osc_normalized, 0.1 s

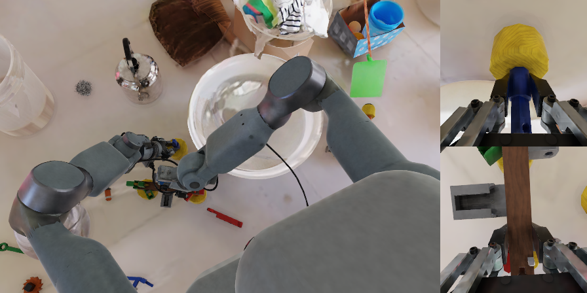R 356 111 107, 13 23 -96, 86 -51 0, 28. L 514 61 77, 13 -49 -86, 97 25 1, 24. Camera 110 68 1198, 28 -14 -95, -44 -90 0

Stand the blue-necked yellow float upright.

[0.000, 0.000, 0.000, 0.000, 0.000, 0.000, 1.00, 0.000, -0.001, -0.010, 0.000, 0.000, 0.000, 1.00]
